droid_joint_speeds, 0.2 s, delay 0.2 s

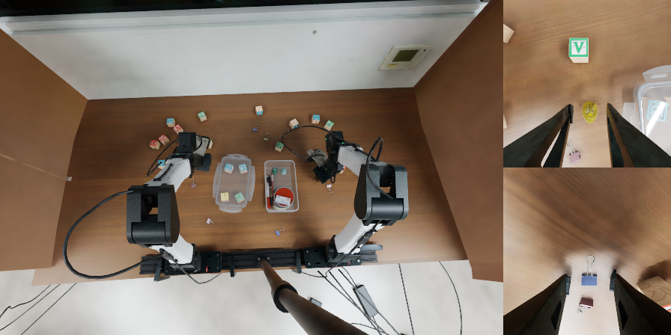R joints -5 109 61 -42 0 -34, 315 -273 14, -1 0 -100, 50 -86 0, 51. L joints -2 103 56 -19 5 11, 391 219 54, 41 -10 -90, -23 -97 0, 42. Camera 15 41 918, 36 -2 -93, -5 -100 0

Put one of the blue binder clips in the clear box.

[0.00, 0.00, 0.00, 0.00, 0.00, 0.00, 0.46, -0.02, 0.03, -0.02, 0.04, -0.03, 0.00, 0.56]
